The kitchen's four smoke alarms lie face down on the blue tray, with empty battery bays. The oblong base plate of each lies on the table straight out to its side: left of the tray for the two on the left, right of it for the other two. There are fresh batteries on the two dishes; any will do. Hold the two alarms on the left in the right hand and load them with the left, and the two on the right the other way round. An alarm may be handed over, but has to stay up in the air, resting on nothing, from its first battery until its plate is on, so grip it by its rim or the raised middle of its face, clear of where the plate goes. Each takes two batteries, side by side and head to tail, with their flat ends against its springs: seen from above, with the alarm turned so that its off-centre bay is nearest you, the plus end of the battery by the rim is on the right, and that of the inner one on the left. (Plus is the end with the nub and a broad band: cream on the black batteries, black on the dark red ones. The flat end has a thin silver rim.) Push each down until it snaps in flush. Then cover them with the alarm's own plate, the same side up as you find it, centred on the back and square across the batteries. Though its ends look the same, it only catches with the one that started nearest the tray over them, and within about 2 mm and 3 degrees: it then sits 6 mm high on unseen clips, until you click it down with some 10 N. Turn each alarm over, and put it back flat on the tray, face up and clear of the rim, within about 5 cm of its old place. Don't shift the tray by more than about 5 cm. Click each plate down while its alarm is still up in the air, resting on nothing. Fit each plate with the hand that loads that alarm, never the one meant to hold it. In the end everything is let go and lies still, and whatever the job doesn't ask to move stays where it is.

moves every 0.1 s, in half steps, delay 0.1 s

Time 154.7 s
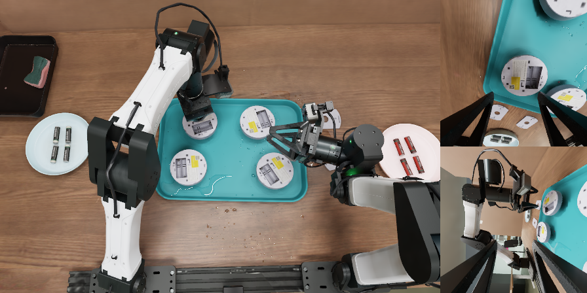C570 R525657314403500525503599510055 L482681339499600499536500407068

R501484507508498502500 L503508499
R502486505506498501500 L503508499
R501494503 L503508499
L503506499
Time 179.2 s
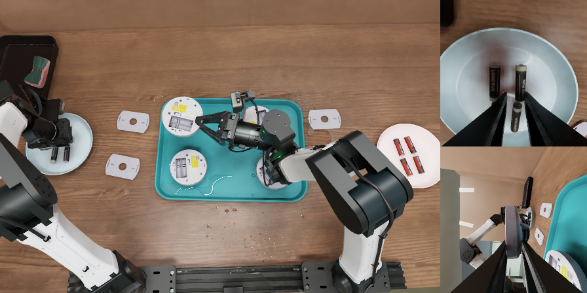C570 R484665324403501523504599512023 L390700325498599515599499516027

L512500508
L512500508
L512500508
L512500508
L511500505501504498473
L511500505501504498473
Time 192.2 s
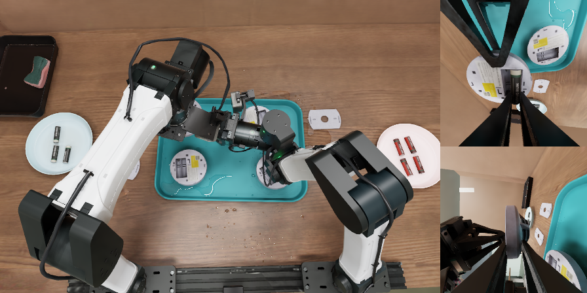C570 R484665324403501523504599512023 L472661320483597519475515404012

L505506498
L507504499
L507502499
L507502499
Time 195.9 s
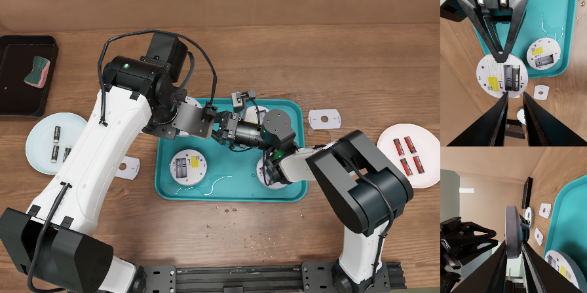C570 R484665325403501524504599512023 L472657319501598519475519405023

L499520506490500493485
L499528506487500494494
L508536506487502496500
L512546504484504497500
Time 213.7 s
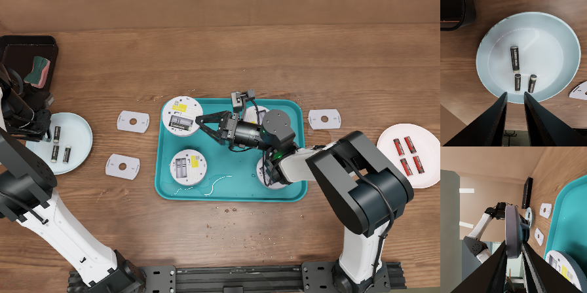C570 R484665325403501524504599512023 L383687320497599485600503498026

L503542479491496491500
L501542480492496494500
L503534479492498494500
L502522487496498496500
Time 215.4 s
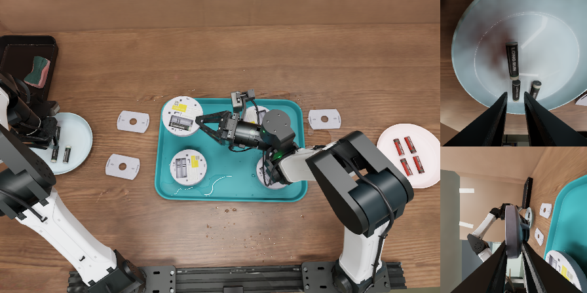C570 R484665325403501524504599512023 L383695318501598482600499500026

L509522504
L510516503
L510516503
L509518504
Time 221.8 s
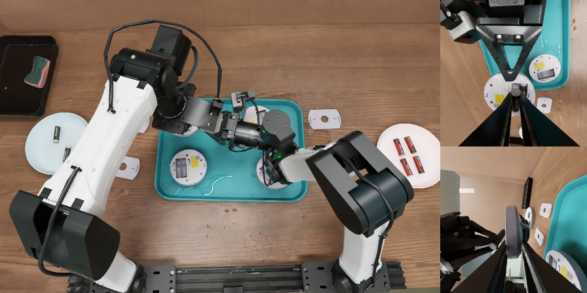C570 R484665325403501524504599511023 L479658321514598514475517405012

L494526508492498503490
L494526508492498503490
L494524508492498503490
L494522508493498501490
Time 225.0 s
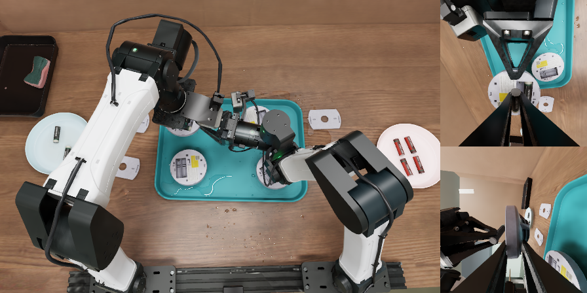C570 R484665325403501524504599511023 L479658323513598513475516405012

L506488483
L503494490
L500502496
L499504497
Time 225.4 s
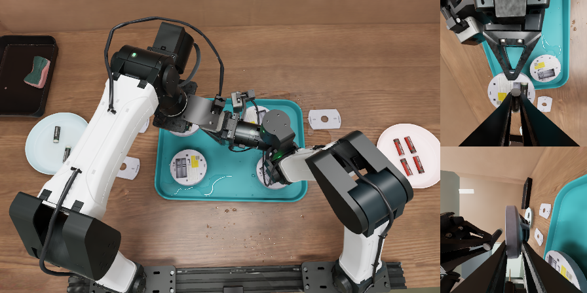C570 R484665325403501524504599511023 L480656321514598515475518405012

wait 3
L499510497496500500490
L496520496491500500490
L495524497489500499490
L496526500489500499490
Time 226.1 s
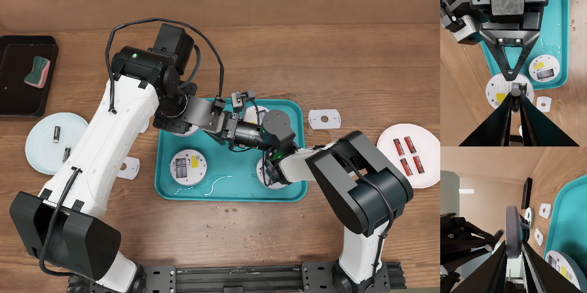C570 R484665325403501524504599511023 L480657321513598514475517405012

L499528502489502499490
L499532502488502501490
L497532505489502499490
L494528508492502498490
L492526507492502498490
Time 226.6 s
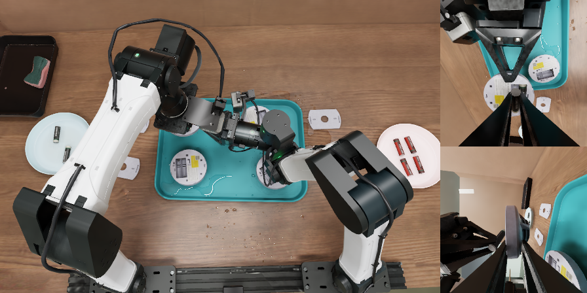C570 R484665325403501524504599511023 L480658321513598513475516404012

L490526506491502500490
L492528507491502500490
L493528505491502500490
L493526505492502498490
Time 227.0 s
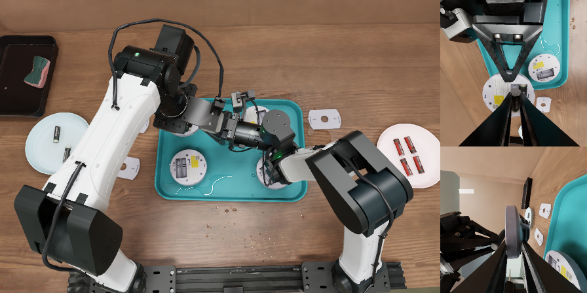C570 R484665325403501524504599511023 L479659321513598512475515404012

L492526507492500498490
L495526506492500498490
L496526504492502498490
L497524505492502498490
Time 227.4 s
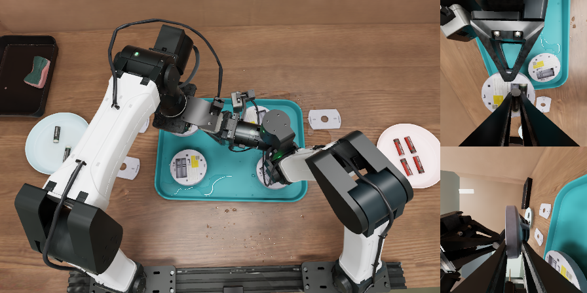C570 R484665325403501524504599511023 L479660321512599511475514404012

L497524505492502498490
L496524507492500498490
L497518505
L498506504
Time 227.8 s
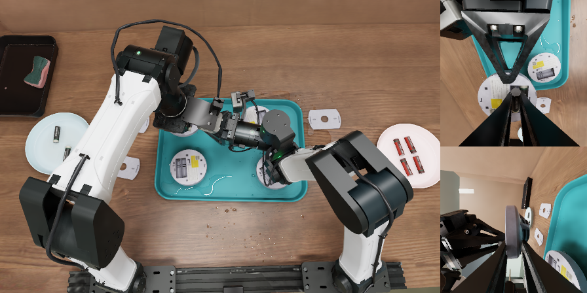C570 R484665325403501524504599511023 L479662321512599509475512404012

hold
hold
hold
hold
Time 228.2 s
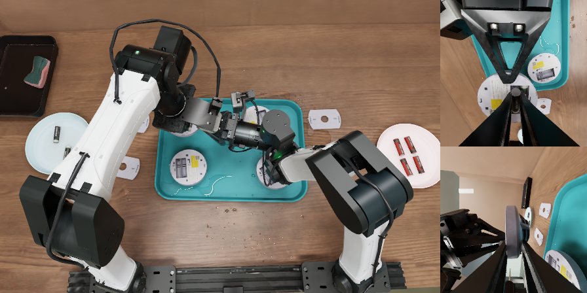C570 R484665325403502524504599511023 L479662321514599508475511404012

L499500502501500503514
L498498504502500501511
L497484501506500501508
L496468500512500499500
L503460495513498500500
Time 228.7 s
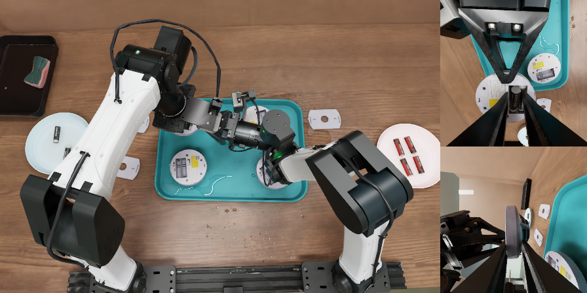C570 R484665325403502525505599511023 L479663321514599508475511404023

L509450491516498499500
L509452491516498499500
L505458494513498500500
L505464494512498499500
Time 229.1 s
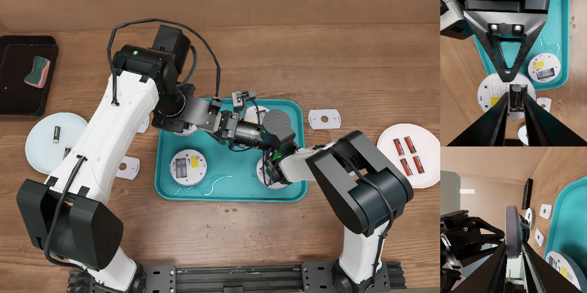C570 R484665325403501525504599512023 L478661321514599510475513404023

L505466494512498499500
L505466494512498499500
L505466494512498499500
L503472495509498500500
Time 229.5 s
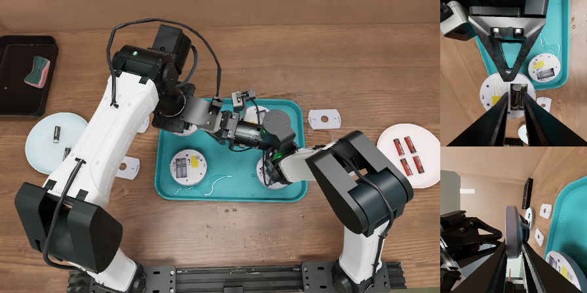C570 R484665325403501524504599512023 L479659321514598512475515404023

L502486496
hold
hold
hold
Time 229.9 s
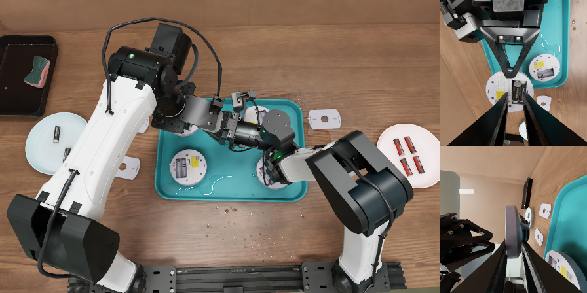C570 R484665325403501524504599511023 L479656321514598515476518405023

hold
L504512500496502500485
L509522500494504499485
L509532500491504500494
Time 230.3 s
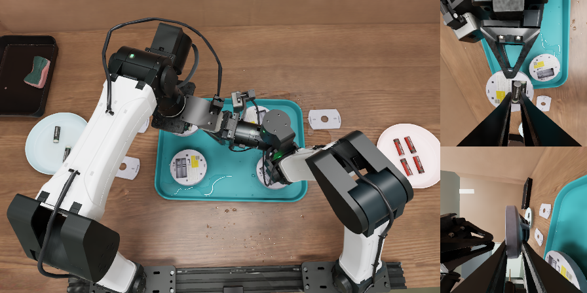C570 R484665325403501524504599511023 L479656321513598515476518405010

L506540501487504500500
L502552501483502503500
L497558501480502504500
L496562498479502503500
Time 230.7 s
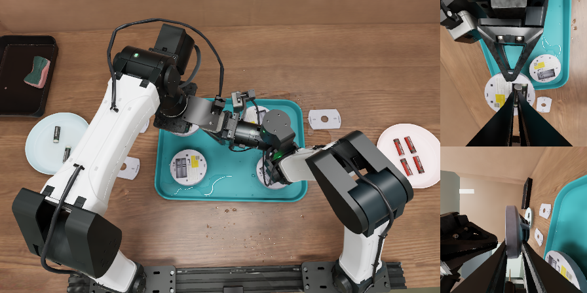C570 R484665325403501524504599511023 L480659321513598513476516404006

L496566494479502503500
L496576489473502505500
R500494500 L495588487471502506500
R500492500 L495582487472502506500
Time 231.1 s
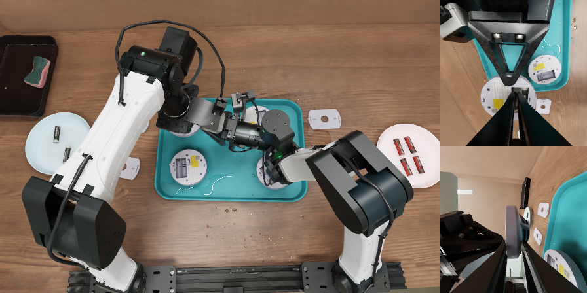C570 R484666325403503524505599509023 L480663321512599508475511404006

R501492503 L494564486478502505500
R499484502506500505490 L492556485479502505500
R499484502506500505490 L492556485479502505500
R499486502505500503490 L496536489487502503500
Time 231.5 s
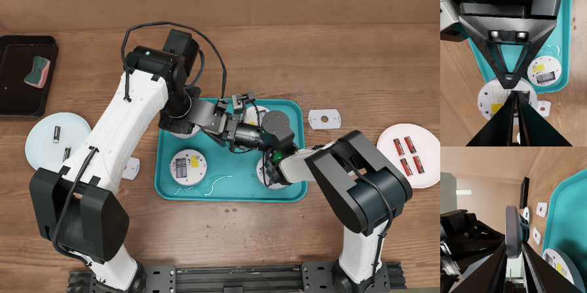C570 R484667325403503525506599509023 L480665321512599506475509403006

R499486502 L501514494495502502500
R499486502 L501494494501502498500
R499486502 L499472497508502497500
R499492502 L498460495511502496500
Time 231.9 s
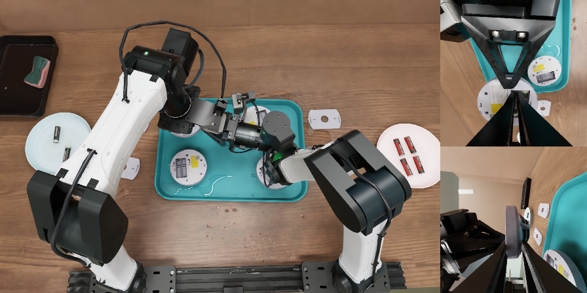C570 R484666325403501525504599511023 L480664321512599508475511404006

L498450495513502495500
R499512502 L486458497514500498500
R502524501493500496490 L477468502512500504500
R503524499493500496490 L472480502508500506500
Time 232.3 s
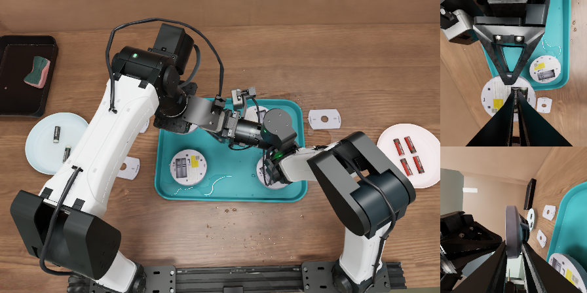C570 R484662325403499524502599514023 L480656321514598515476519405006

R501522498493500496490 L473490505505500507500
R501522498493500496490 L471492506504500506500
R501520498495500497490 L469492505504500506500
R501516498 L471490506504500506500
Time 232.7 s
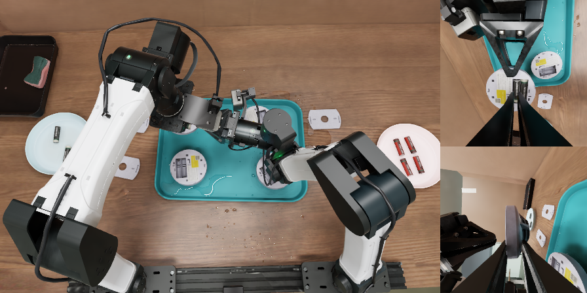C570 R484663325403499524503599513023 L478655321512598519476521405006

R501516498 L471488504505500507500
R501516498 L473488505504500504500
R501516498 L477490502
R501512498 L481496502
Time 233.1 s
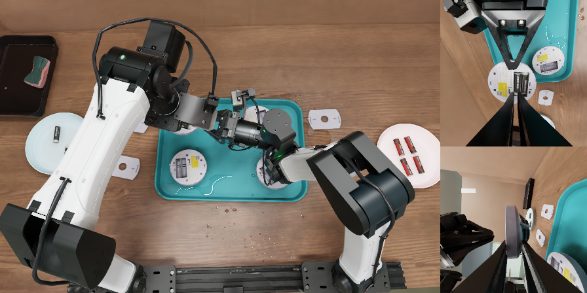C570 R484663325403500524503599513023 L476653322510597521476522406006

R501506498 L487498500
R501504498 L488498501
L488498501
L488498501
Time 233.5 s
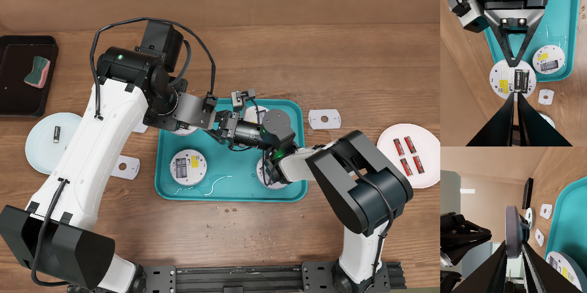C570 R484664325403500524503599512023 L475653322509597521476523406006

L491498500
L494498499
hold
hold
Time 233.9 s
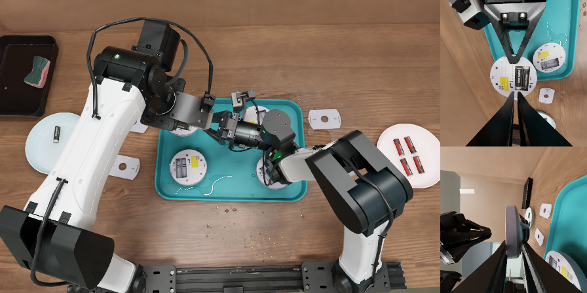C570 R484665325403501524504599511023 L474653322509597522476523406006

hold
hold
L491502505496484498540
L484504510493470496540
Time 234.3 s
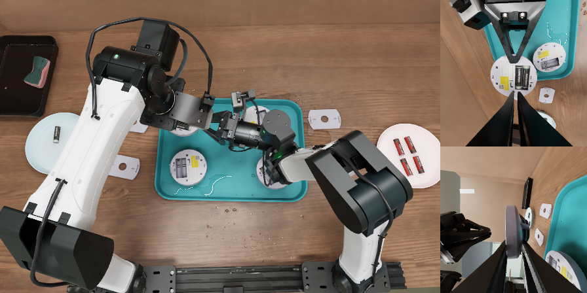C570 R484665325403501524504599511023 L473653322509597522476523406017

L464506527491434491540
L451508545488404488532
L438520554484382483520
L431530553480370481505
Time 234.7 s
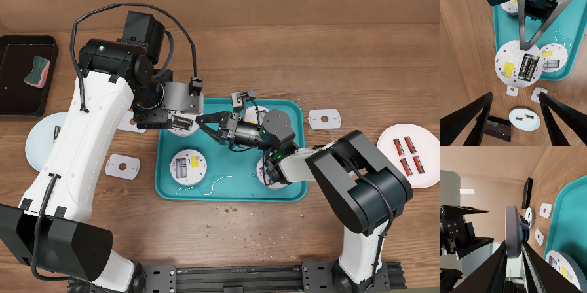C570 R484665325403501524504599511023 L467652326506598521506520402074

L431530551483366480500
L431530549485362481500
L435534542485362481500
L437540538484360483500
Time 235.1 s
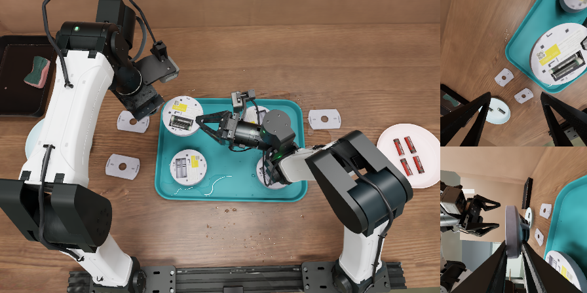C570 R484665325403501524504599511023 L455654333503599516566509426076

L445548535486360484500
L449552535487358485500
L459562529487358487500
L463568524486356488500
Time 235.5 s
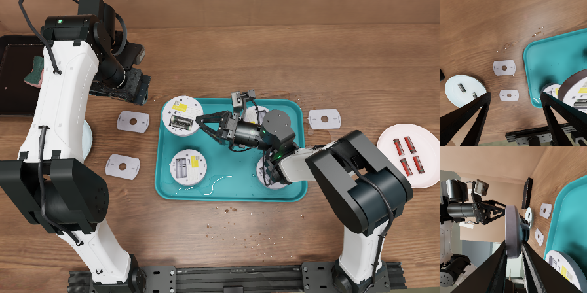C570 R484665325403501524504599511023 L445660337503599510599499484076

L476576522487356491500
L483584516486356493500
L495594506486356493500
L503606495481354493500
